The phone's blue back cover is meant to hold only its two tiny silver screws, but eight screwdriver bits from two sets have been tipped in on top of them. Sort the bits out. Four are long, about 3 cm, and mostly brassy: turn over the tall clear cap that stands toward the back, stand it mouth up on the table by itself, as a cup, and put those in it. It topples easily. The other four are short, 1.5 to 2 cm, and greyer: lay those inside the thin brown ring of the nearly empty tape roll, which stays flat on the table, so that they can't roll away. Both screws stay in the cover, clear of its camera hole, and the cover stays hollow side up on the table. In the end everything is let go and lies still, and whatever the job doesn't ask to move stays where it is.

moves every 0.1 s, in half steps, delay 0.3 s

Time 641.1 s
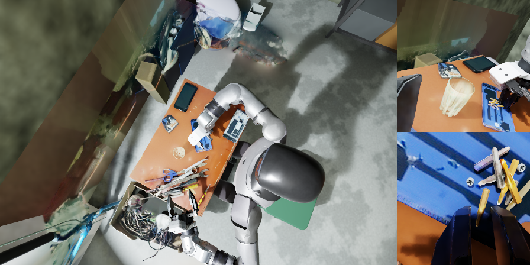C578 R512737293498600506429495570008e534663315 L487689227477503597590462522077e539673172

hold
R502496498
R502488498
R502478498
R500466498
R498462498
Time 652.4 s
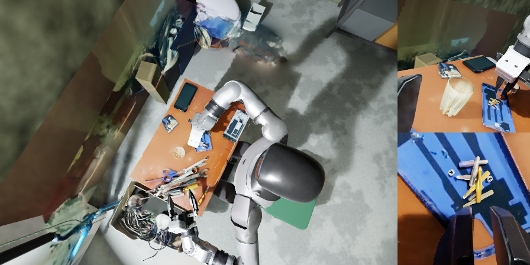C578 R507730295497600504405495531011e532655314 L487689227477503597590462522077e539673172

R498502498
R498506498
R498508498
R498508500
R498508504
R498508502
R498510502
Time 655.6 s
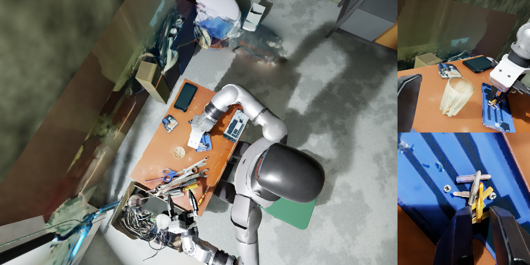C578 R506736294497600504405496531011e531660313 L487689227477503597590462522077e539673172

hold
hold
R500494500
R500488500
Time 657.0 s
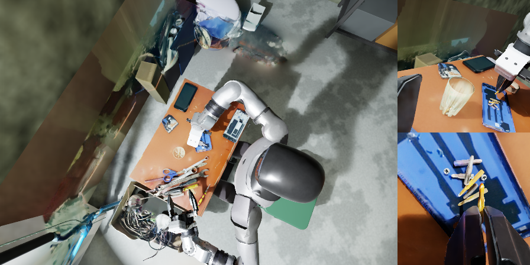C578 R505727295496600505405494530003e532654314 L487689227477503597590462522077e539673172

R500494498
R500496498
R498496498
R498496498
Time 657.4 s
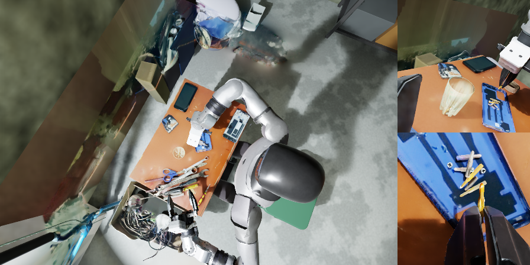C578 R506724295496600504405495530003e532651314 L487689227477503597590462522077e539673172

R498496498
hold
hold
hold
hold
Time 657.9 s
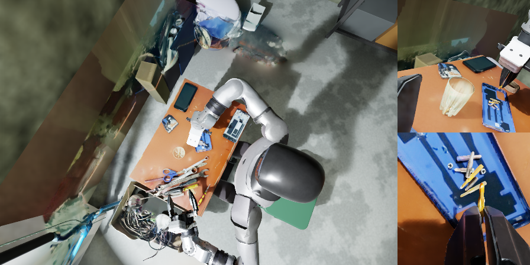C578 R506724294496600504405495531003e532651314 L487689227477503597590462522077e539673172

R494498499e498500498
R479492491502500502498e487500488
R456484481503498504498e473500473
R433474470505496507498e461502457
R422468460505498507498e456502446
R422462446e456504434
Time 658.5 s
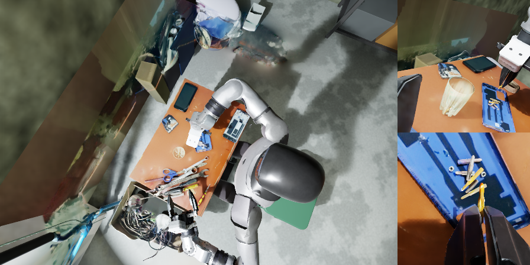C578 R502722291496600505404495529003e529651310 L487689227477503597590462522077e539673172

R427458439e459502426
R440460434500506502498e465502425
R451462436498508500498e473502428
R467468444498510498498e480502435
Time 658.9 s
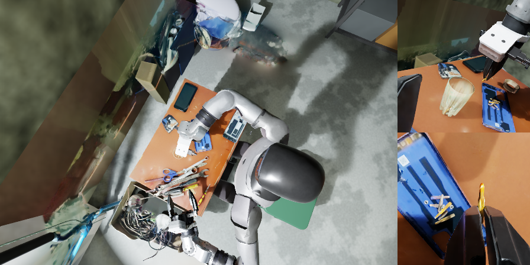C578 R490716280494600505404493526003e522652299 L487689227477503597590462522077e539673172

R477476455498508498498e486502448
R485484476500508500498e494502469
R491492493e498502486
R496496501
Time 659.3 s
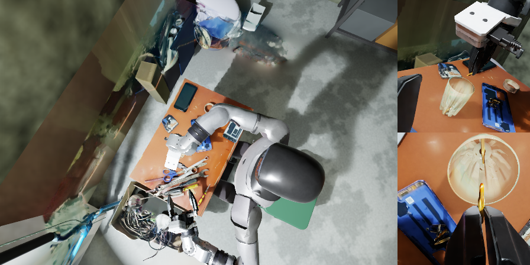C578 R485711269497600504404496529003e518652290 L487689227477503597590462522077e539673172

R495498505
R495500505
R495500505
R495500505
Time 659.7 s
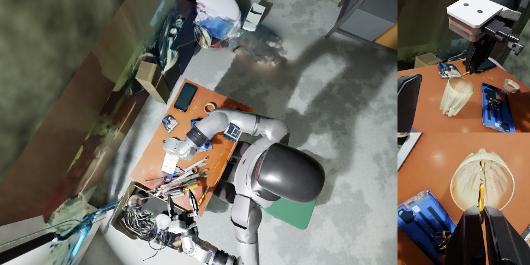C578 R484710268497600503405496531003e518652287 L487689227477503597590462522077e539673172

R498500504
hold
hold
hold
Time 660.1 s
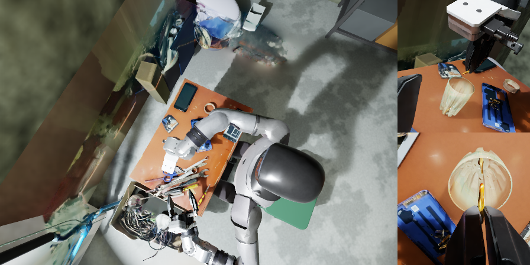C578 R484710268496600504405495532003e518653287 L487689227477503597590462522077e539673172

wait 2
R500512500
R500524500
R500534500
R500524500
R498524502
R500528502
R500534500
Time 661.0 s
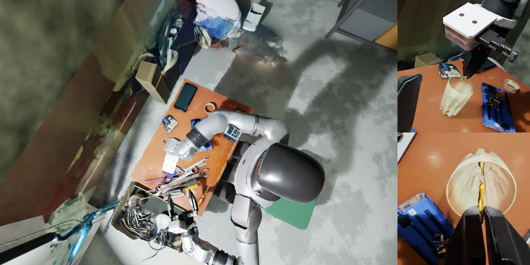C578 R484715268497600504405495531003e518655287 L487689227477503597590462522077e539673172

R500534500
R500530500
R500530502
R500532502
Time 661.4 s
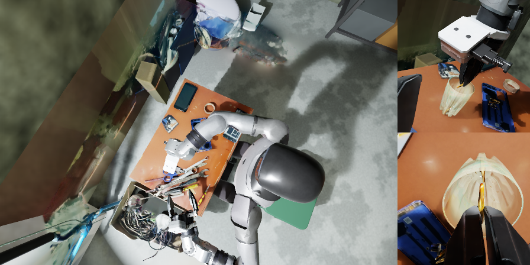C578 R484720268497600504405495532003e518659286 L487689227477503597590462522077e539673172

R500530500
R500524500
R500520500
R500514500500500500514
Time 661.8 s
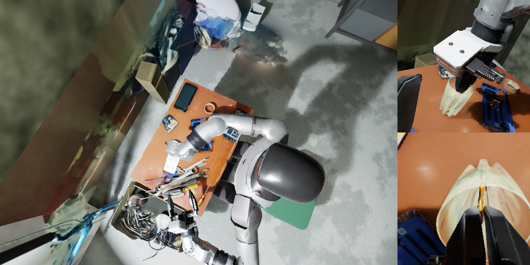C578 R484725268496600504405495532003e518662285 L487689227477503597590462522077e539673172

R502508500500500500506
R502504500
R504504500
R504504500
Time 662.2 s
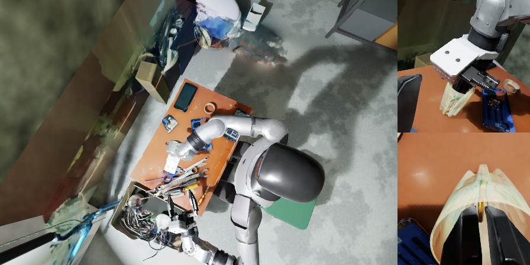C578 R484727268496600504405495532010e518663284 L487689227477503597590462522077e539673172

R504504500
hold
hold
hold
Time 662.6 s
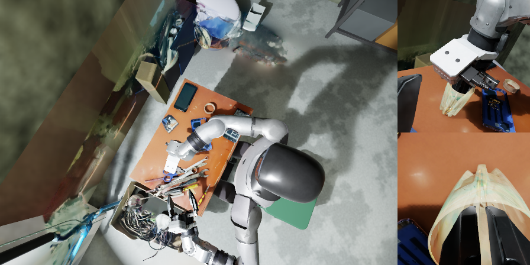C578 R484727269496600504405495532006e518663285 L487689227477503597590462522077e539673172

R500488500
R500476500
R500468498
R501466494
R501474494
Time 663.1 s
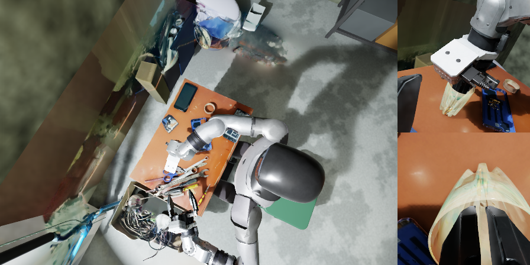C578 R483726269495600505405494531006e518662285 L487689227477503597590462522077e539673172

R501474494
R500470496
R500464496
R500468496
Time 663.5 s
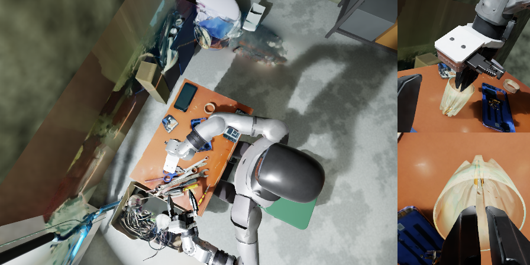C578 R484721269496600505405494531006e518659286 L487689227477503597590462522077e539673172

R503470494498500500505
R501468494498500500506
R500472496
R500470496
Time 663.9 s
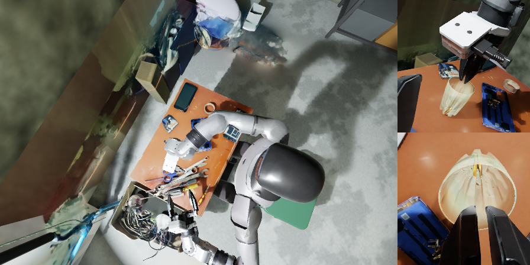C578 R484716269496600505405494531008e518656287 L487689227477503597590462522077e539673172

R500468496
R499474496
R499488496
R500494496
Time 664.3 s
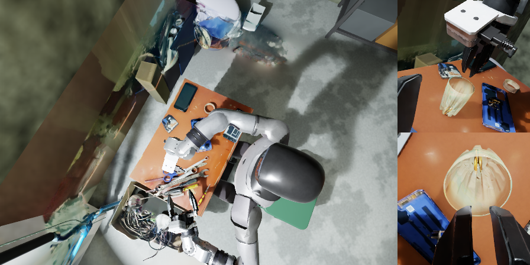C578 R484710269496600505405494531011e518653287 L487689227477503597590462522077e539673172

R498496498
R498496498
R499496496
R498496498
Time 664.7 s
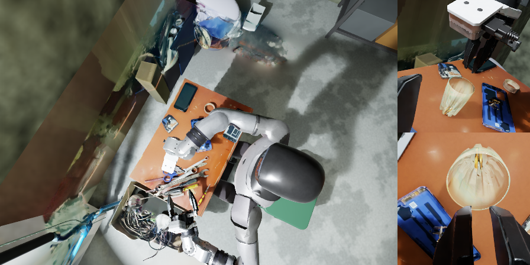C578 R484710269496600505405495531011e518652287 L487689227477503597590462522077e539673172

R498496498
hold
hold
R501504504e501502504
R504512515e502504516
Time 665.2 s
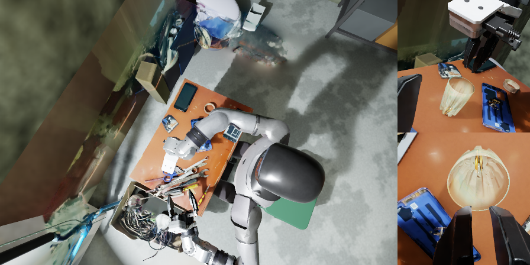C578 R484709268496600505405495531011e518651287 L487689227477503597590462522077e539673172

R510526529500500502500e506506533
R519540545e512510550
R534552552502498502500e517512560
R548560556e524514565
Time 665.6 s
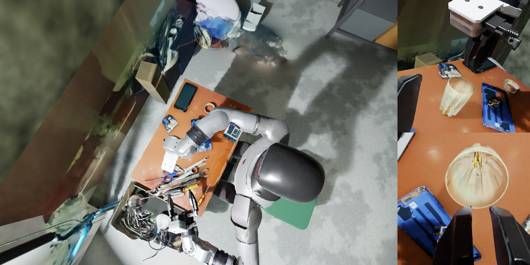C578 R484711272495600504406494533011e519652292 L487689227477503597590462522077e539673172

R562562554500498498500e530514566
R573562545499500496500e533516560
R580558536e534516554
R579548526499500494500e533514546
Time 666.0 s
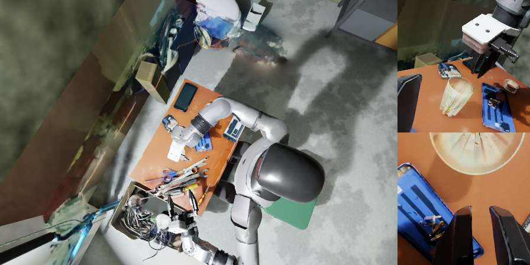C578 R490720283493600505407492535011e522654301 L487689227477503597590462522077e539673172

R569536516499500494500e528510534
R547524508e518508520
R528514501e509504511
R514508498
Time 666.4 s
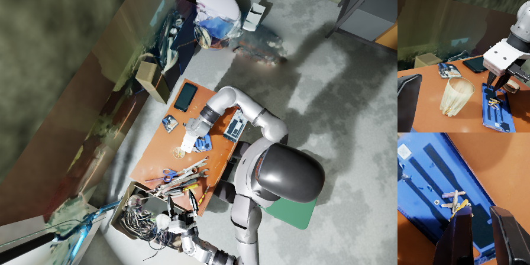C578 R502728289495600505407493537011e528656309 L487689227477503597590462522077e539673172

R508506497
R506504497
R506504497
R506504497
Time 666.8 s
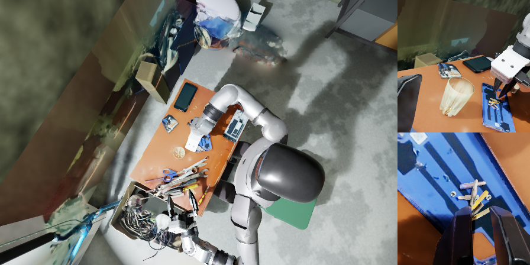C578 R505729290496600505407494537011e529656311 L487689227477503597590462522077e539673172

R504502499
hold
hold
hold
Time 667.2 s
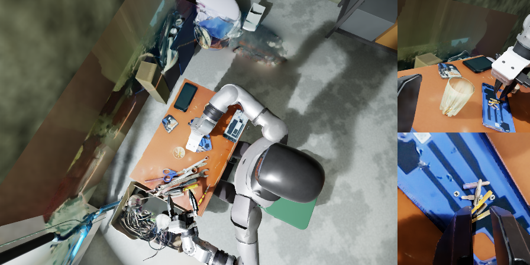C578 R506729290497600505407495537011e529657311 L487689227477503597590462522077e539673172

R498504500
R498506500
R498510500
R498510500
R498510500
R496508501
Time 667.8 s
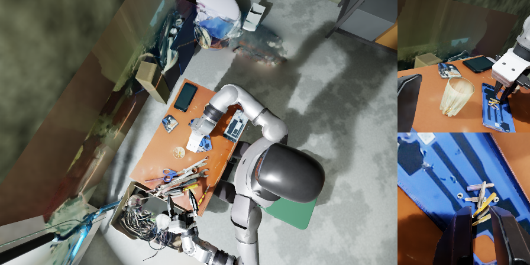C578 R506730289497600504407496536011e529657311 L487689227477503597590462522077e539673172

R498508500
R496510501
R498510500
R496510500
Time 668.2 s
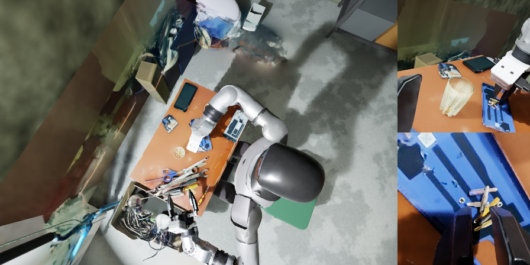C578 R506732289497600504407496536011e529658311 L487689227477503597590462522077e539673172

R496508500
R496510501
R496506501
R496504501
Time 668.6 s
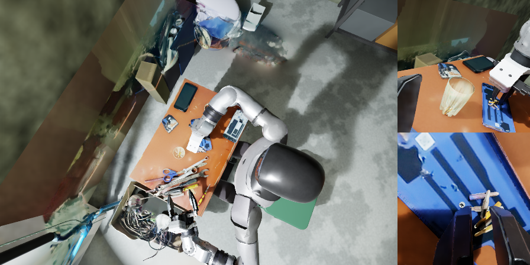C578 R506733289497600504407496536011e529659311 L487689227477503597590462522077e539673172

hold
hold
hold
hold
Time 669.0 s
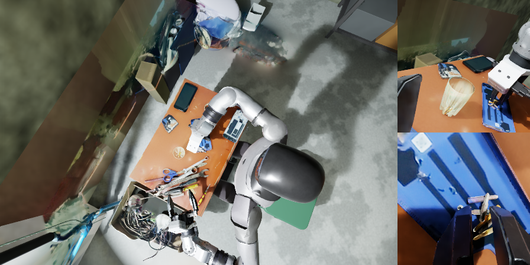C578 R506734289497600504407496537011e529660311 L487689227477503597590462522077e539673172

hold
hold
hold
hold
R500502502
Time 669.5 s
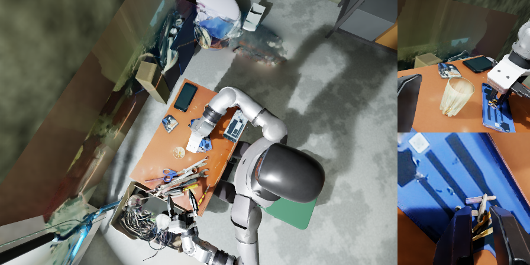C578 R506734289497600505407495536011e529660310 L487689227477503597590462522077e539673172

R498502502
R498506502
R500508502
R500508500
R500508500
R500504500
hold
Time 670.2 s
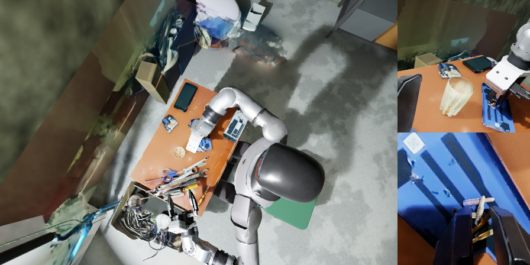C578 R506735290497600505407495536011e529661310 L487689227477503597590462522077e539673172

R500500502500500500489
R500500502500500500489
hold
hold
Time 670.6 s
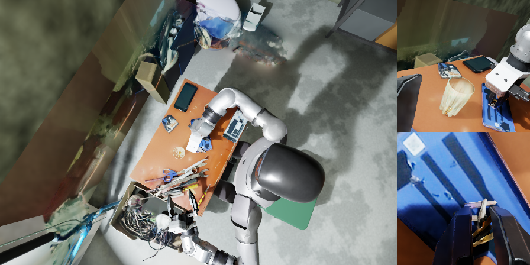C578 R506736289497600504407496536003e529661310 L487689227477503597590462522077e539673172

R500494502
R500490502
R500478500
R500468498
R500474496
R501474494
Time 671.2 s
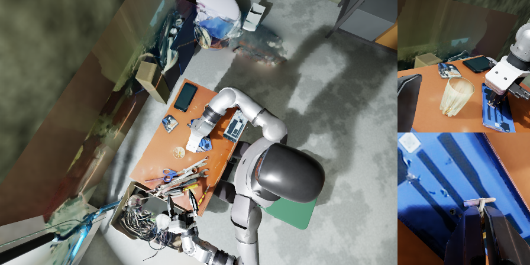C578 R505735290496600505407494536003e529660311 L487689227477503597590462522077e539673172

R501472494
R500464496
R501462494
R501462494
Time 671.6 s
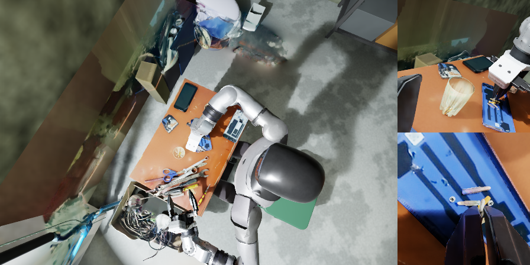C578 R505730290496600505407494536003e529657311 L487689227477503597590462522077e539673172

R501472494
R501484494
R501492494
R499494496
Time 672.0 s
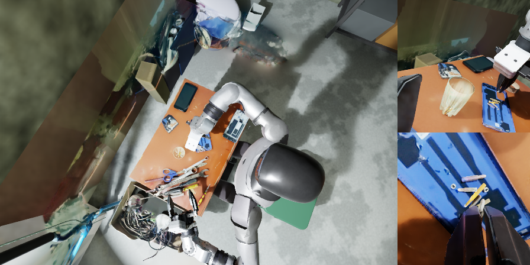C578 R505725290496600505407494536003e529654312 L487689227477503597590462522077e539673172

R499494496
R499494496
R499496496
hold
hold
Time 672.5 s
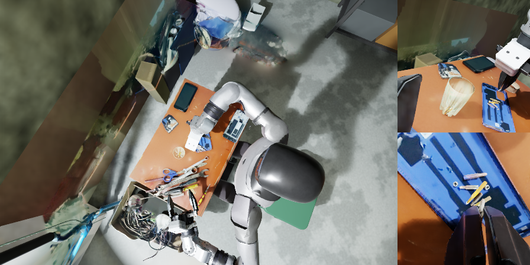C578 R505724290496600505407495536003e530653312 L487689227477503597590462522077e539673172

hold
R498502504498500502498e505502505
R491504511493500505498e512504514
R485506524489500511498e525508525
R479510540488498515498e536512533
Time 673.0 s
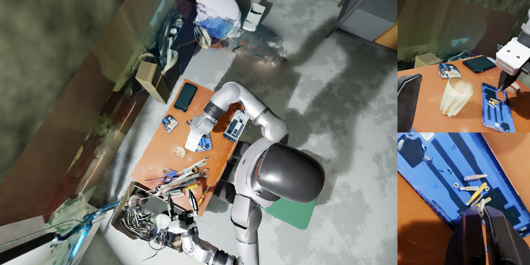C578 R505724290496600505407495537003e531653313 L487689227477503597590462522077e539673172

R483512558490494517498e548514538
R493514572494488515498e556514539
R511514588499482512498e564512538
R535516593505478505498e566510534
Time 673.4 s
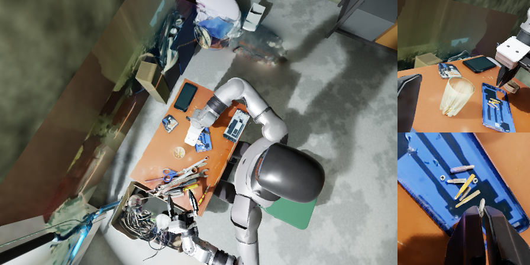C578 R503725298489599497408491538003e538654318 L487689227477503597590462522077e539673172

R553516595510474497498e565506528
R568518585513470490498e560504521
R573516577514472486498e553500514
R569512563512478483498e543498509
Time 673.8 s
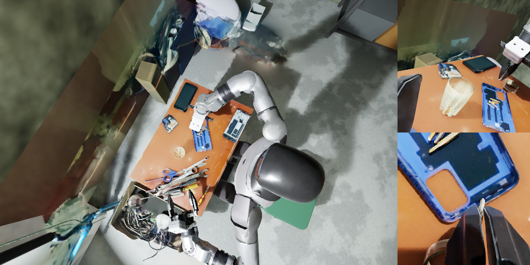C578 R509728314487599497405488528003e549656324 L487689227477503597590462522077e539673172

R551510541508484487498e528500505
R528508518505492493498e512502501
R513506508
R510506503
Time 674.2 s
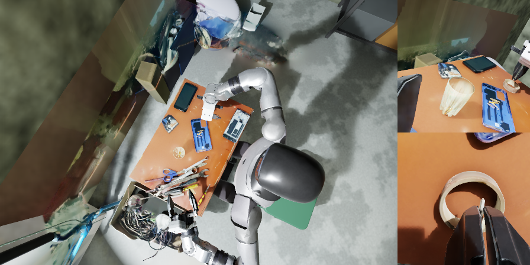C578 R519729324494600502401494516003e555656326 L487689227477503597590462522077e539673172

R510506503
R510506503
R508506503
R506504503
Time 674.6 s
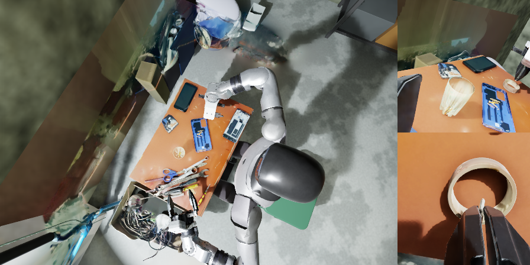C578 R519729325494600503401494515003e556656326 L487689227477503597590462522077e539673172

R504502500
hold
hold
hold
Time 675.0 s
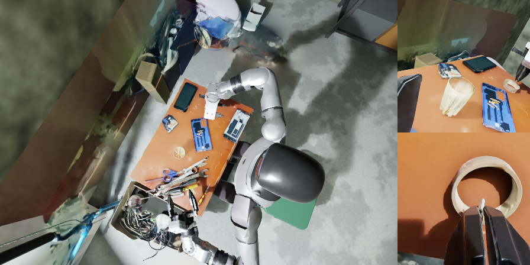C578 R520730325495600503401495515003e556656326 L487689227477503597590462522077e539673172

R500510500
R500520500
R498526498
R496522500
R496518500
R496516501
R498516502
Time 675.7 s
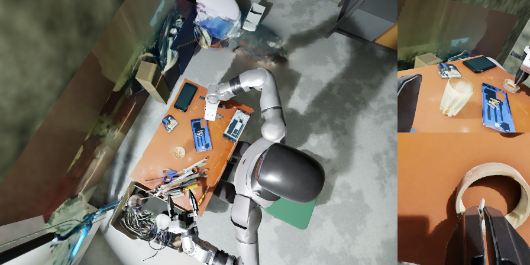C578 R521734324496600503401496515003e555658326 L487689227477503597590462522077e539673172

R498510502
R498504500500498500514
R496502498500498500506
R498500498
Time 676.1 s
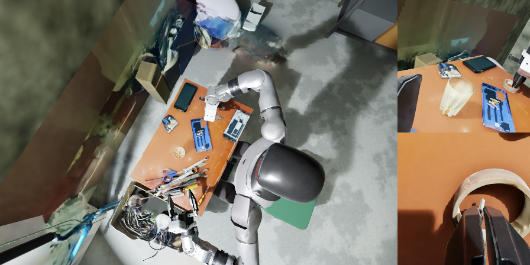C578 R521736325496600503401496515004e554659326 L487689227477503597590462522077e539673172

hold
R498488500
R498476500
R498466500
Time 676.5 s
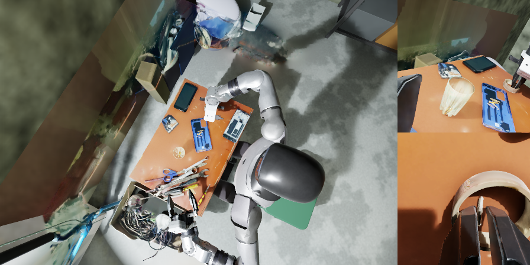C578 R521736324496600503401496515006e554659326 L487689227477503597590462522077e539673172

R499476496
R497480496
R497480496
R496482498
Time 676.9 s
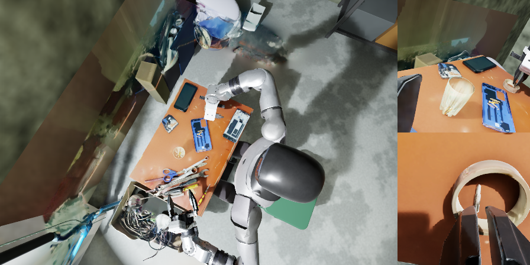C578 R521732325496600504401496514006e555657326 L487689227477503597590462522077e539673172

R495490495
R494496497
R494496497
R494496497
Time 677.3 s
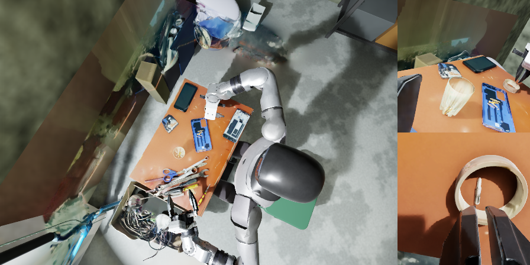C578 R521730325496600504401496514006e556656326 L487689227477503597590462522077e539673172

R495496495
R496496498
hold
hold
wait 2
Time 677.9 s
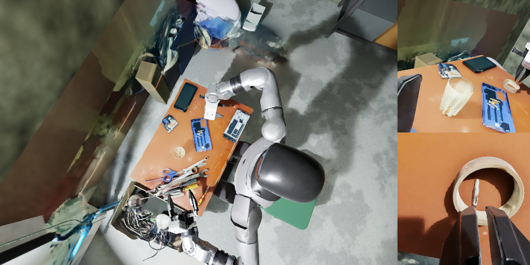C578 R520730325496600503401495514006e555656326 L487689227477503597590462522077e539673172

R493500495500494502500e496500500
R474502481499478506500e482502496
R449506457501454510500e463502491
R434510433500430514500e443500485
R430510417502412514500e432494476
R439508404503400512500e425488467
R457510394503390506500e421484458
